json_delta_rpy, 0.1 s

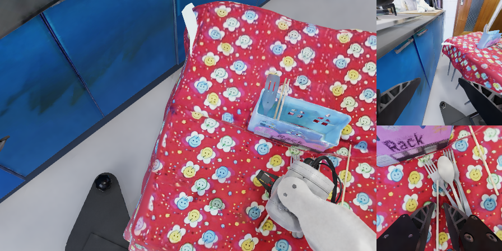R 357 -214 23, 21 -7 -98, -28 -96 0, 22. L 257 404 158, 77 -30 -56, -37 -93 -1, 82. Camera 158 -62 950, 29 11 -95, 34 -94 0

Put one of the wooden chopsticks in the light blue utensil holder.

{"right": {"position": {"x": 0.1, "y": -0.7, "z": -2.0}, "grip": 0.26}}
